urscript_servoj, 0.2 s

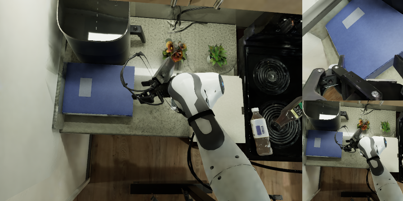R joints 12 34 -1 -96 68 123 103, 667 298 167, 5 79 -61, 73 -44 -52, 84. Camera 492 315 1050, 15 -8 -99, 0 -100 8
servoj([0.2070, 0.5869, -0.0100, -1.6814, 1.1795, 2.1506, 1.7990])
rq_move(14)

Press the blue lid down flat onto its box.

servoj([0.2102, 0.5967, -0.0061, -1.6696, 1.1912, 2.1611, 1.7993])
rq_move(0)
